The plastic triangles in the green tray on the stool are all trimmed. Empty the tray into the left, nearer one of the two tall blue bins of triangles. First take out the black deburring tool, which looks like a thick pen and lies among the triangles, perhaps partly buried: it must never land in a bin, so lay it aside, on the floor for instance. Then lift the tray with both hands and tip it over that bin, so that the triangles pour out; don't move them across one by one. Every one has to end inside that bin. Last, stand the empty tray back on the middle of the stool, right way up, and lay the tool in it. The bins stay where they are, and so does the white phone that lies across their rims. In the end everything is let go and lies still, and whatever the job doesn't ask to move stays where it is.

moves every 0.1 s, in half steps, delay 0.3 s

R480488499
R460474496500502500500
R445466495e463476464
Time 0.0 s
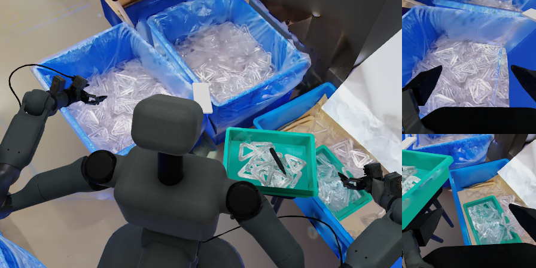C557 R629799408480560577597499526101e578770291 L391799501548557567581501441102e339761362

R439464497501502497500e460466461
R438468493499502496494
R436466494499502498494
R437464497501502497488e459468470
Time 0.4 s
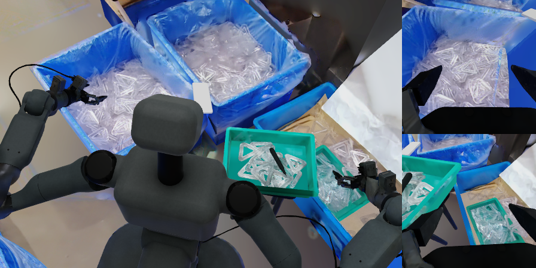C557 R620793407482560578597499524101e573768286 L391799501548557567581501441102e339761362

R438466499500500496491e460456468
R437472496496500495487
R434472499497500497491
R433472503499500496487e462462478
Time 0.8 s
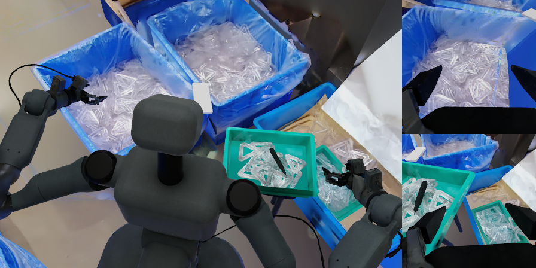C557 R610786406484560579597497522091e565764281 L391799501548557567581501441102e339761362

R433474503499498496491e461448476
R432482501494496496487
R432484506494496496491
R431494510493492494487e479454491
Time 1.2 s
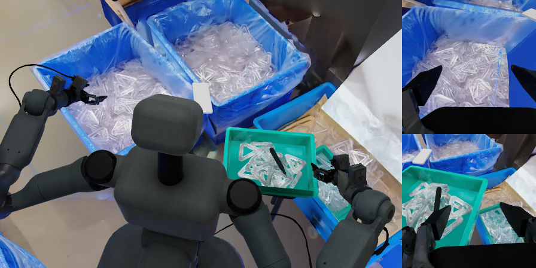C557 R595780406485561578597495522074e557757276 L391799501548557567581501441102e339761362

R430504513492488495491e486434492
R436526513485484495487
R444536516485482495491
R468524512490488497495e523460511
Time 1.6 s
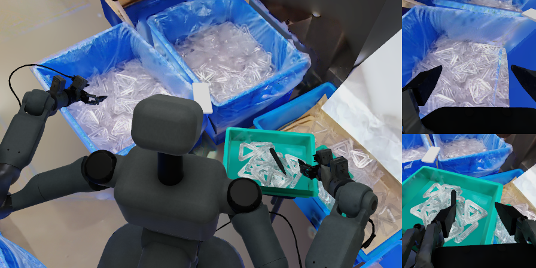C557 R583778408484564575596494526062e554751274 L391799501548557567581501441102e339761362

R479526512491492499492e521460511
R483534513489494500493
R480534514492494501495
R486522509494496500500
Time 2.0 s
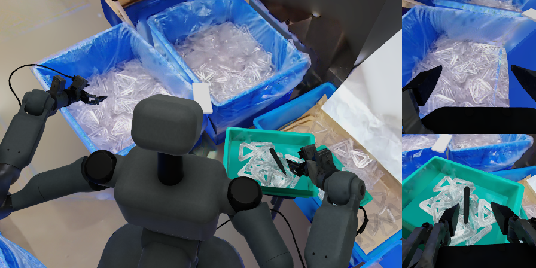C557 R575783411479570568593493535050e558742276 L391799501548557567581501441102e339761362

R488520507494496502500
R492518507
R494518507496498500500
R493514505
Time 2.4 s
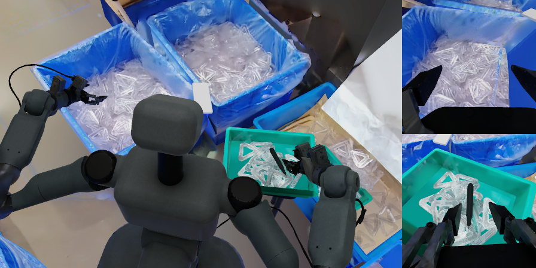C557 R571789414477574563592496539045e564739279 L391799501548557567581501441102e339761362

R493512505
R495512504496498501500
R492512503
R495510504
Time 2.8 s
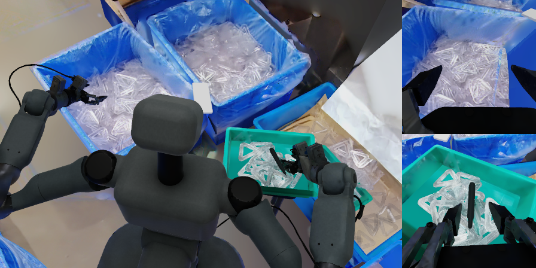C557 R571791415476575562592496540045e567738280 L391799501548557567581501441102e339761362

R497508503
R498504501
hold
hold
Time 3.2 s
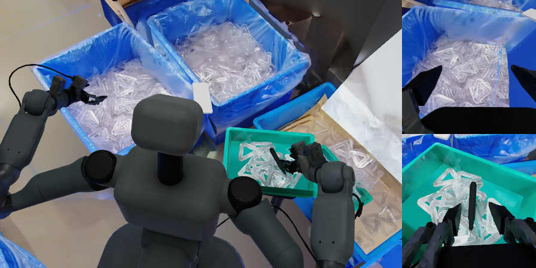C557 R570793416475576560591497541045e569738281 L391799501548557567581501441102e339761362

hold
R495512508496498500500
R491524516
R486536526496498500500
R484544531494498500500
R481542528496498501495
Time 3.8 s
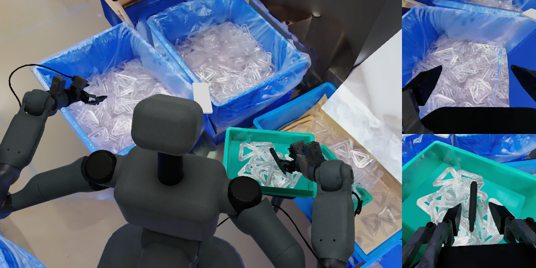C557 R569795418475577559591497542045e573738284 L391799501548557567581501441102e339761362

R484538521498498501495
R488530513498498501495
R491522510
R495518508e512514509
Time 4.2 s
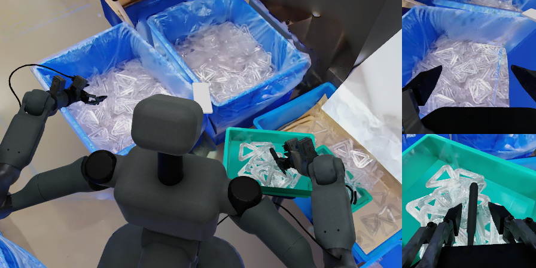C557 R567803423475579557591498542042e580739289 L391799501548557567581501441102e339761362

R495518508e511516507
R495518508501500502488
R496518508500500500488
R498510505500500500464
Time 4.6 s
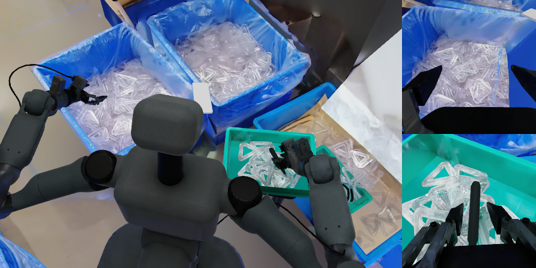C557 R565808425475579556590498543039e583740292 L391799501548557567581501441102e339761362

R499502503500500500470
R501500502502500499483
R501498502502500499484
R500498500500500500484
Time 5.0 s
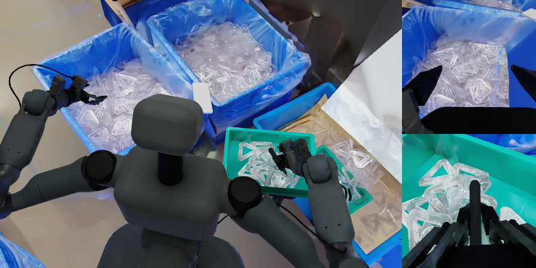C557 R565810426475579556590499543016e585740293 L391799501548557567581501441102e339761362

hold
R501484497503500501490
R504470494505498502490
R510456492509498501490
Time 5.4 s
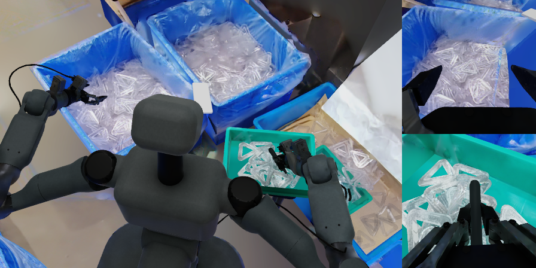C557 R565810426475579556590498543016e584741292 L391799501548557567581501441102e339761362

R514448491510498498490
R514450491508498499490
R511458494508498499490
R508476499
